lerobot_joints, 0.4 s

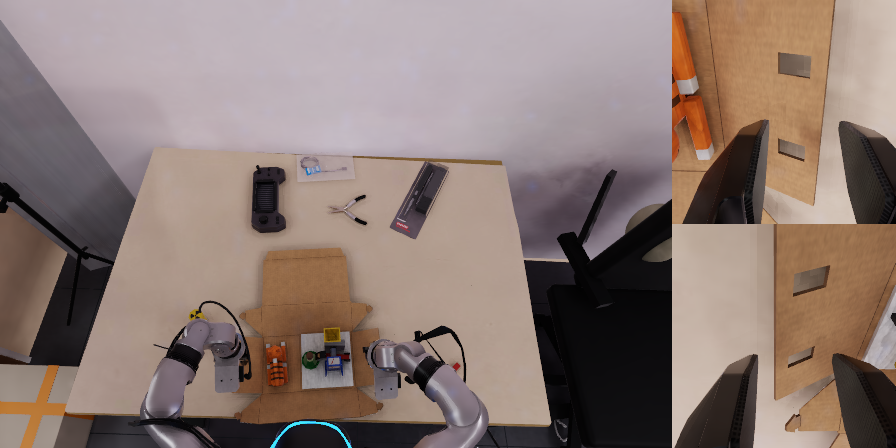R joints -108 -66 108 -6 -28 -36 42, 290 -131 63, 24 2 -97, -13 99 -1, 36. L joints -90 70 -87 22 10 -68 -64, 251 208 61, -10 -1 -99, -12 99 0, 35. Camera 67 -23 1098, 48 1 -87, 5 -100 2
{"right_j1.pos": -108.4, "right_j2.pos": -65.9, "right_j3.pos": 107.9, "right_j4.pos": -5.9, "right_j5.pos": -28.4, "right_j6.pos": -35.9, "right_j7.pos": 42.2, "right_grip.pos": 44, "left_j1.pos": -90.1, "left_j2.pos": 70.4, "left_j3.pos": -87.0, "left_j4.pos": 21.7, "left_j5.pos": 10.0, "left_j6.pos": -68.5, "left_j7.pos": -63.6, "left_grip.pos": 42}

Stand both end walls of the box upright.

{"right_j1.pos": -105.8, "right_j2.pos": -64.5, "right_j3.pos": 108.1, "right_j4.pos": -5.9, "right_j5.pos": -30.1, "right_j6.pos": -33.2, "right_j7.pos": 41.4, "right_grip.pos": 44, "left_j1.pos": -87.9, "left_j2.pos": 69.4, "left_j3.pos": -85.8, "left_j4.pos": 22.0, "left_j5.pos": 13.8, "left_j6.pos": -67.6, "left_j7.pos": -60.7, "left_grip.pos": 44}
